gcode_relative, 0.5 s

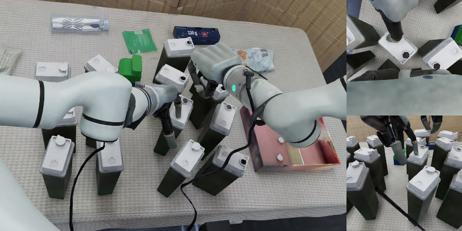R 410 -80 250, -7 16 -99, 96 27 -3, 16, tips -12 99 115, -29 114 142, -31 81 89, -41 86 70, -56 84 59. L 320 -13 220, -46 -52 -72, 89 -32 -33, 94, tips -11 71 140, -2 152 148, 13 80 96, 28 85 79, 41 88 64. Camera -5 199 853, 47 -28 -83, -14 -96 25

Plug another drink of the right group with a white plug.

T1 G91 G1 X-1.9 Y15.4 Z-28.5 A0.3 B-1.0 C3.7 S0.0
T2 G91 G1 X0.0 Y0.0 Z0.0 A0.0 B0.0 C0.0 S94.0
